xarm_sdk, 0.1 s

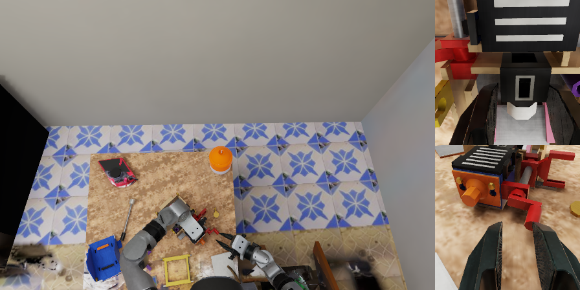R 246 -19 31, 48 84 -25, 87 -50 0, 21. L 306 111 40, 2 -1 -100, -68 74 -2, 33. Camera 73 13 1146, 44 -3 -90, -3 -100 2
right.set_servo_cartesian([245.7, -18.9, 30.6, 179.4, -75.2, 60.7])
right.set_gripper_position(216)
left.set_servo_cartesian([306.0, 110.9, 40.1, -179.1, 0.5, -137.4])
left.set_gripper_position(338)

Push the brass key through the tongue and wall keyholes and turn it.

right.set_servo_cartesian([246.4, -18.5, 31.0, 179.0, -75.3, 60.7])
right.set_gripper_position(218)
left.set_servo_cartesian([305.0, 110.6, 40.1, -179.1, 0.4, -137.5])
left.set_gripper_position(486)
